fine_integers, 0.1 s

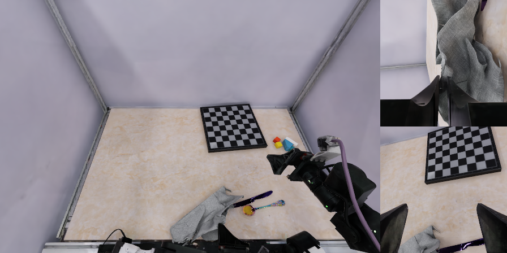R 246 -236 301, 95 18 -26, 9 -94 -33, 88. L 77 -52 83, 96 -12 -23, -25 -14 -96, 9. Camera -46 76 835, 62 -1 -78, 0 -100 1
24633,-23618,30082,-22634,1775,-16727,8800,7669,-5156,8294,-14569,13941,-12731,891

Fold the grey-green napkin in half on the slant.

24636,-23618,30099,-22628,1774,-16733,8800,7468,-6010,9254,-14714,13613,-13203,0
